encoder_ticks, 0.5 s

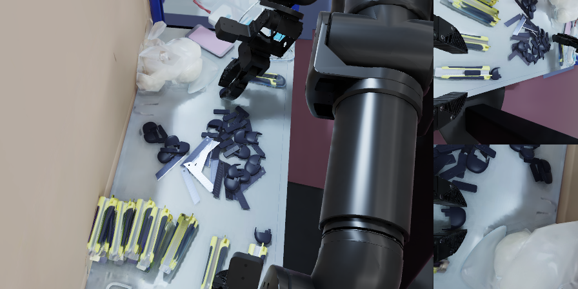R joints -9 -59 68 -111 -66 15 -37, 273 -201 24, 48 16 -86, 32 -95 0, 35. L joints 0 84 -67 -85 13 -44 -24, 113 319 113, -3 -73 -68, -100 4 -1, 60. Camera 80 704 1107, 13 -56 -82, -97 -23 0
1944,1380,2820,790,1301,2214,1625,35,2048,3007,1280,1080,2196,1543,1773,60

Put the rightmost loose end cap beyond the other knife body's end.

1939,1335,2808,714,1269,2234,1593,20,2048,3007,1280,1080,2196,1543,1773,60
